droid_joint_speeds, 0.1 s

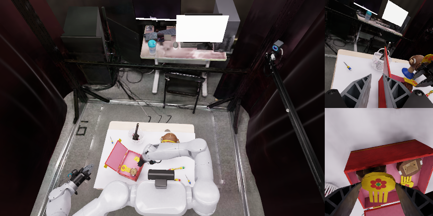R joints -22 -84 -19 -87 -75 -39 26, 289 170 159, 2 39 -92, -87 46 18, 49. L joints -7 37 49 -85 -83 -13 -61, 207 475 291, 84 -44 -32, -30 -87 40, 17. Camera -105 -16 1518, 54 3 -84, 4 -100 -1

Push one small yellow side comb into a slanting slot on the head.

[0.12, 0.20, -0.09, -0.23, 0.27, 0.18, 0.03, 0.92, 0.00, 0.00, 0.00, 0.00, 0.00, 0.00, 0.00, 0.78]
